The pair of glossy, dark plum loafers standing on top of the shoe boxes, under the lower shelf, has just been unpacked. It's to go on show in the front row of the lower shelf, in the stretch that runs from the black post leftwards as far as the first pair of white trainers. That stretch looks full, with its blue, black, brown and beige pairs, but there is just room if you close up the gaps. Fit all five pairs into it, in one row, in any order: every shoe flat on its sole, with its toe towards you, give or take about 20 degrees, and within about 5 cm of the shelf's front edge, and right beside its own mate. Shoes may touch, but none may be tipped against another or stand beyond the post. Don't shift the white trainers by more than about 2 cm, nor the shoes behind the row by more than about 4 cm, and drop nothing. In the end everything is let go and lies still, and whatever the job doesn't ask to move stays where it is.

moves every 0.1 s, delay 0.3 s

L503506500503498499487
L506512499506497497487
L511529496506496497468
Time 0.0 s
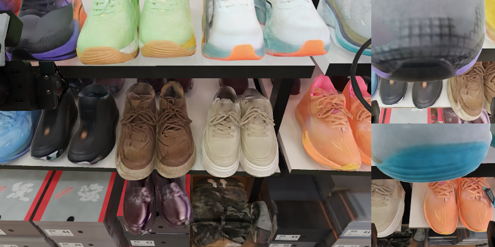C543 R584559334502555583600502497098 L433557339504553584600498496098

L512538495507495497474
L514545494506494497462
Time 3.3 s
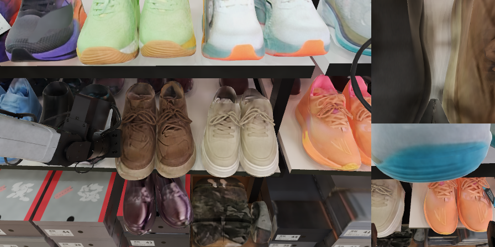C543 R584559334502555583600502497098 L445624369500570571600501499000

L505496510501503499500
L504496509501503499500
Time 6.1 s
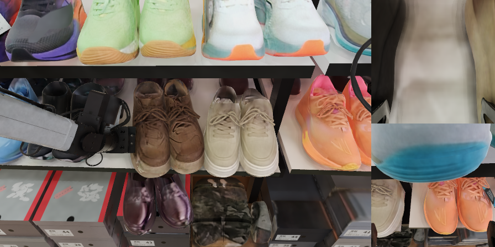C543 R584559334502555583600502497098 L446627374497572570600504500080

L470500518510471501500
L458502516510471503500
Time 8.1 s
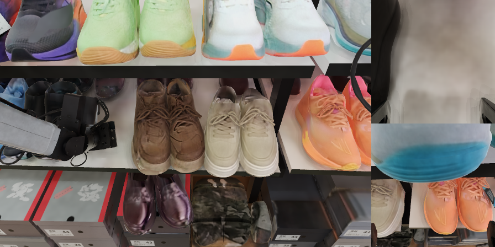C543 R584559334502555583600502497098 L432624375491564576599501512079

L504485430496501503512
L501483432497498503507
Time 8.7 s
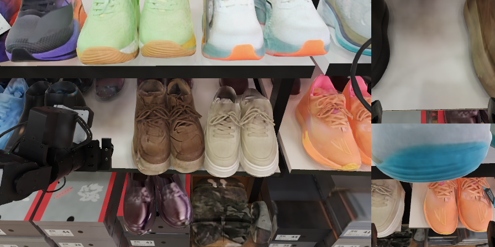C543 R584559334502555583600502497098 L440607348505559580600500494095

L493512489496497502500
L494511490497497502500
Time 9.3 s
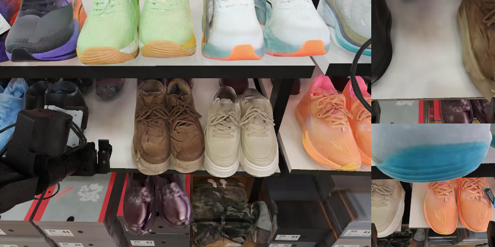C543 R584559334502555583600502497098 L440605345504558581600500495097

hold
hold
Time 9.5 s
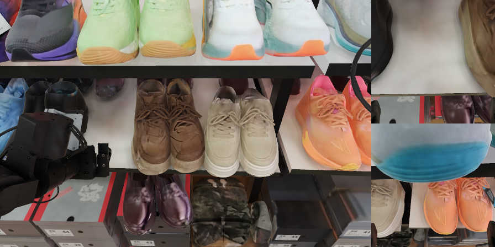C543 R584559334502555583600502497098 L439606344503560580600500496097

hold
hold
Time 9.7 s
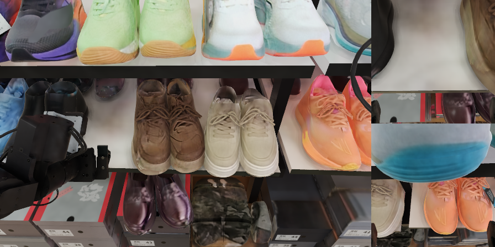C543 R584559334502555583600502497098 L439607343502560580600500497097

L504512492496497500500
L507523484492493500500
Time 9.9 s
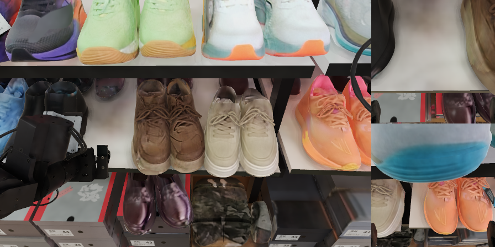C543 R584559334502555583600502497098 L439607343502560580600500497097

L519534475488491500500
L524541470486489499500
L533541472488489497500
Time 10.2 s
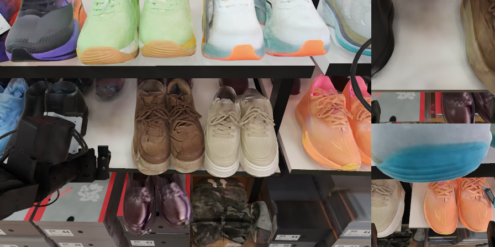C543 R584559334502555583600502497098 L441608341502561579600500498097

L538535478490489494500
L545532487494489493500
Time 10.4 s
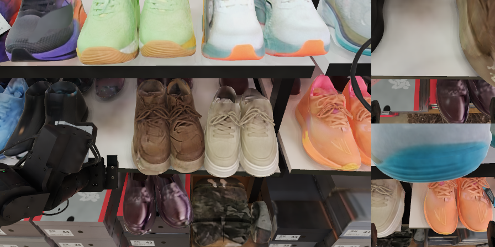C543 R584559334502555583600502497098 L445614337501566575600501498097

L551531493497489491500
L551536495497490494500
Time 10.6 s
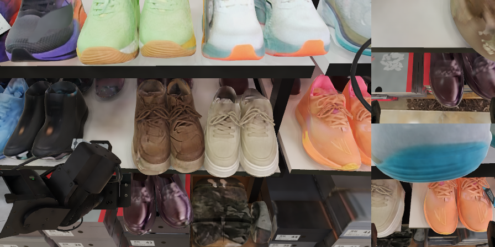C543 R584559334502555583600502497098 L451622331499572569600502500097

L549540496497491495500
L546542496496491497500
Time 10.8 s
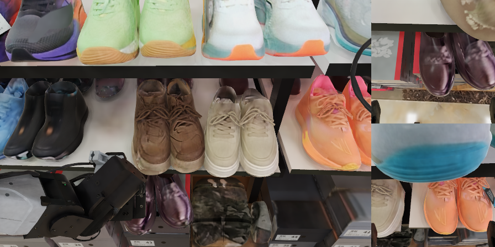C543 R584559334502555583600502497098 L458629328498576565600501502097

L543544495495491499500
L543544495494492501500
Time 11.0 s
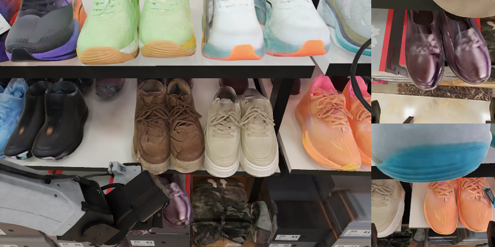C543 R584559334502555583600502497098 L466636326497578562600500505097

L543545494494492501500
L533536496495494501500
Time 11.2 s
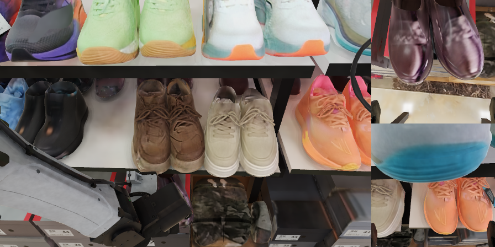C543 R584559334502555583600502497098 L476645324495581559600500508097

L521528497496496502500
L506517498497497503500
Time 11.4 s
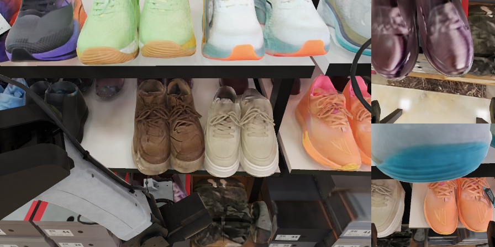C543 R584559334502555583600502497098 L482650324495581558599499511097

L499511498497498503500
L495509497497499504500
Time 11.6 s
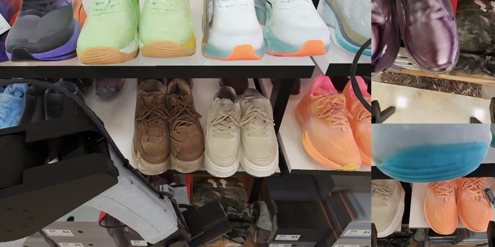C543 R584559334502555583600502497098 L489655324494582557599498513097

L494508496497500504500
L494508496497500504500
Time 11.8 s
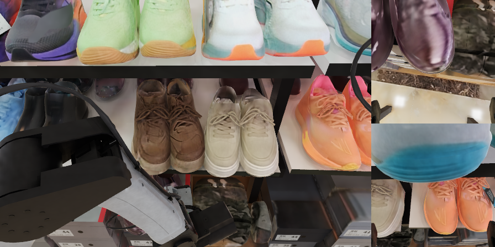C543 R584559334502555583600502497098 L491657325494582557599497514097

L494508496497500504500
L495508497497500504500
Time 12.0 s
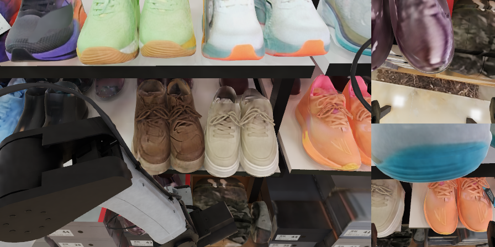C543 R584559334502555583600502497098 L491657325494582557599497515097

L496506498498500503500
L498502499
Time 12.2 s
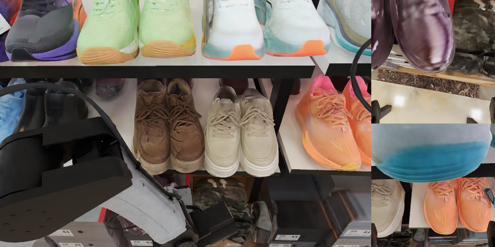C543 R584559334502555583600502497098 L491657324494582556599498515097

hold
hold
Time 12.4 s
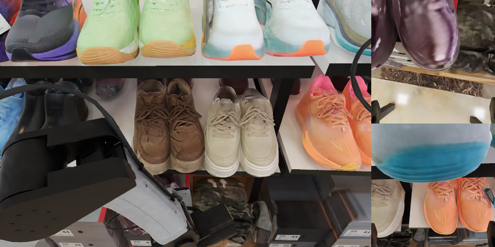C543 R584559334502555583600502497098 L490658324492583555599500515097

hold
hold
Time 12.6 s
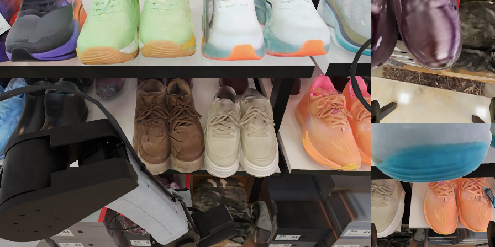C543 R584559334502555583600502497098 L490659323491583555599501515097

L504507514504497498500
L507514527508494496500
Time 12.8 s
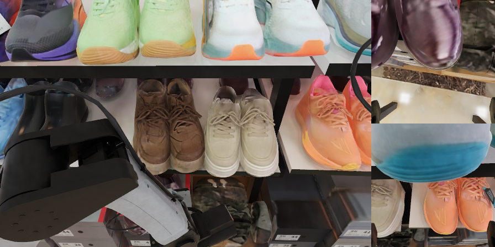C543 R584559334502555583600502497098 L490659323491583554599501515097

L504529540512491497500
L497538549514488499500
L493539551514488501500
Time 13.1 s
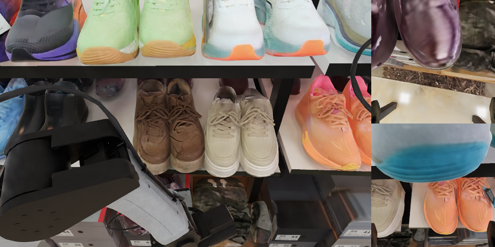C543 R584559334502555583600502497098 L491660324491583555599501515097

L493536550514490502500
L493523547512495501500
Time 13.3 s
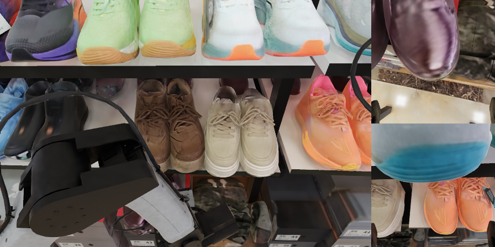C543 R584559334502555583600502497098 L491666329489581557598499519097

L491513545510498501500
L487504536507500503500
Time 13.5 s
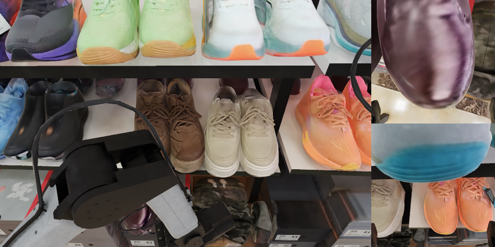C543 R584559334502555583600502497098 L490674336484579560597500526097

L487502529505500504500
L492500518504501503460
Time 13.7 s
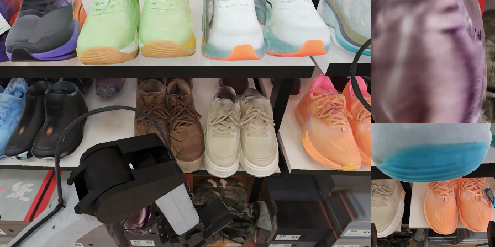C543 R584559334502555583600502497098 L488680342482576562596499529097

L495500510503501503460
L496499506503501503460
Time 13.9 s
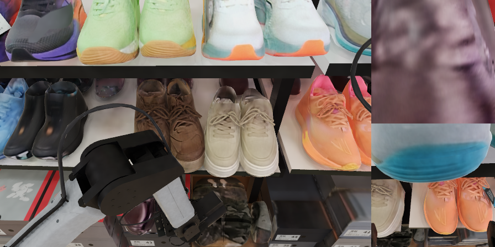C543 R584559334502555583600502497098 L486681348480575563595499531097

L497499506503501502460
L497499506503501502460
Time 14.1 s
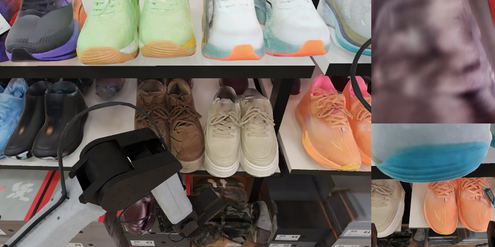C543 R584559334502555583600502497098 L485681350480575563595500531065

L497499505503501502460
L497499505503501502460
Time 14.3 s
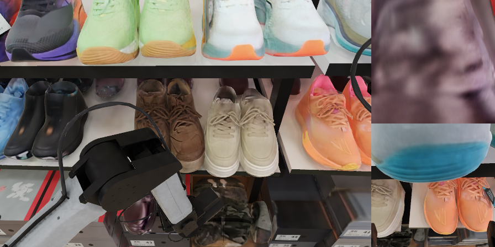C543 R584559334502555583600502497098 L485681350480575563595500530064

L497499505503501502490
L497499504
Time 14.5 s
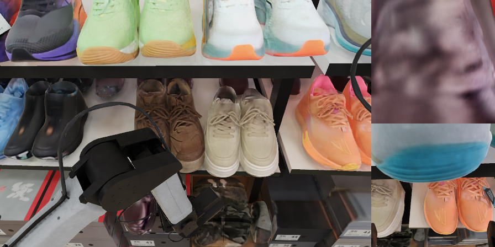C543 R584559334502555583600502497098 L485681350480574564595500530064

L497499504
L497498503
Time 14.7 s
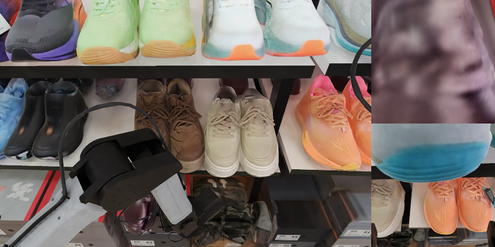C543 R584559334502555583600502497098 L485681350480574564596501529064

L498498503
L497499502
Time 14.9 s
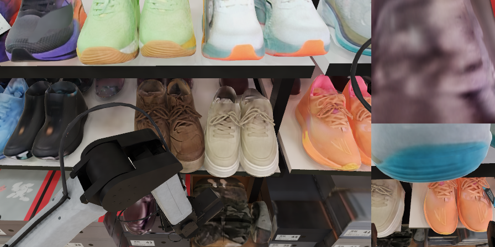C543 R584559334502555583600502497098 L485681350480574565596502528064

L497499502
L498498502
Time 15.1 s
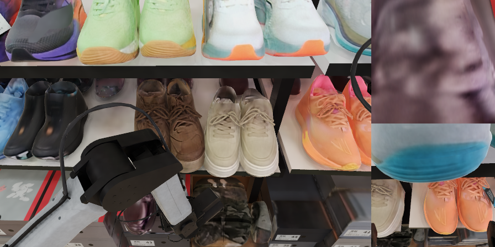C543 R584559334502555583600502497098 L485681350480573565596501528064

L498499502
L498499502
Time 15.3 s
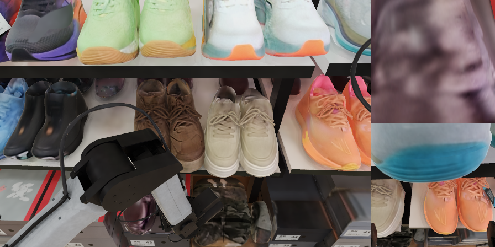C543 R584559334502555583600502497098 L485681350480573565596501528064

L498499502
L499490493502498501490
L501481484504497501490
L504478475503499502490
L507476467501501502490
L512477466499504502490
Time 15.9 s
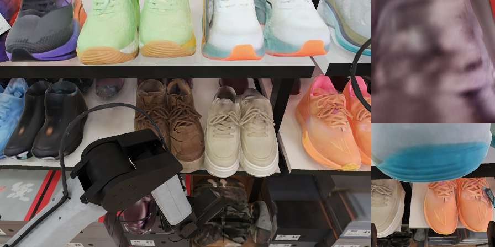C543 R584559334502555583600502497098 L485681350480572566596501529064

L519477471499505499490
L521476484500504496490
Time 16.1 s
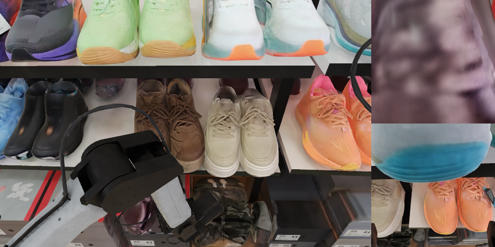C543 R584559334502555583600502497098 L483680347477571567595502531064

L520477492501503495490
L518477496501502495490
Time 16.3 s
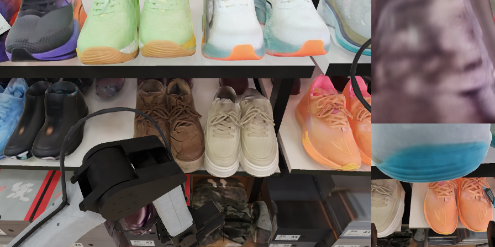C543 R584559334502555583600502497098 L482680343476571566595505529064

L519478497501502495490
L519478497501502495490
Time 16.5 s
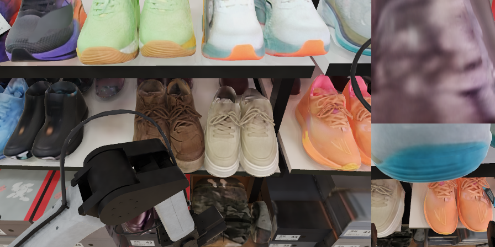C543 R584559334502555583600502497098 L483680340476571566596506528064

L519478498501502495490
L518480498501502495490
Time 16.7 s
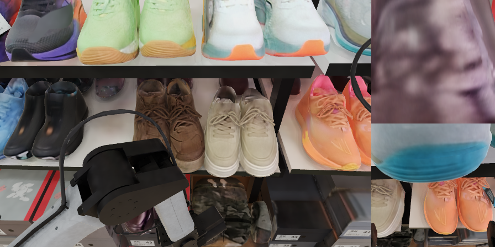C543 R584559334502555583600502497098 L483680340476571566596506528064

L514486499501501496490
L507494498
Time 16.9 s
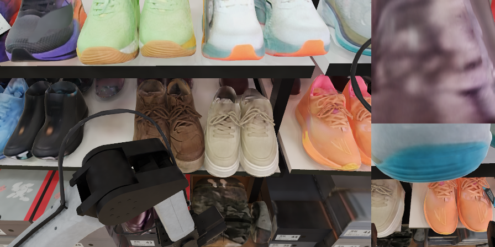C543 R584559334502555583600502497098 L484678340477571566596505528064

hold
L499502499
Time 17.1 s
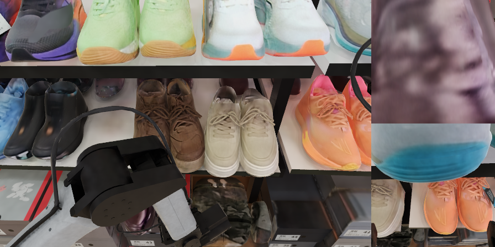C543 R584559334502555583600502497098 L487675340480571567596502527064

L499502500
hold
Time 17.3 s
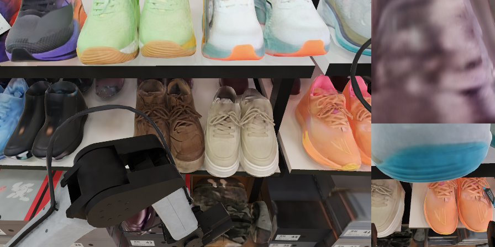C543 R584559334502555583600502497098 L488674340480571568596501527064

hold
hold
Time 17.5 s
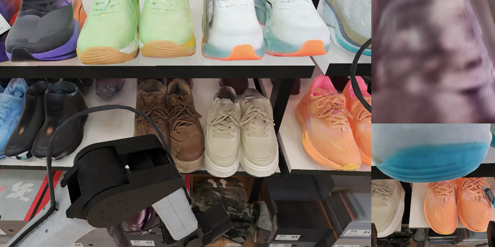C543 R584559334502555583600502497098 L487674339480571567596502527064

hold
L500494486500502500490
